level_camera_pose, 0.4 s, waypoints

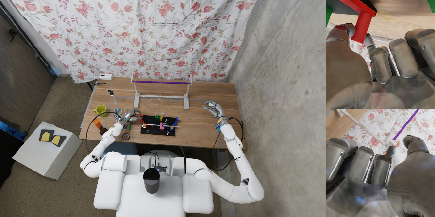R 306 1071 667, -84 29 46, -53 -30 -79, 23, tips -60 -145 235, -57 -175 235, -29 -143 139, -8 -144 135, 11 -149 126. L -191 1355 724, 70 70 12, -17 0 99, 17, tips -61 153 219, -62 182 221, -33 154 124, -12 156 120, 8 162 113. Camera 1420, 0 86 51, 100 0 0
R576768417416529546447470421023t500500500i500500500m500500500r500500500l500500500 L452839431570570512483500599017t500500500i500500500m500500500r500500500l500500500

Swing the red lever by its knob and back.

R575770417416529546447470421029t499501500i500499500 L453839431570571512483500599045t499498501i500501500
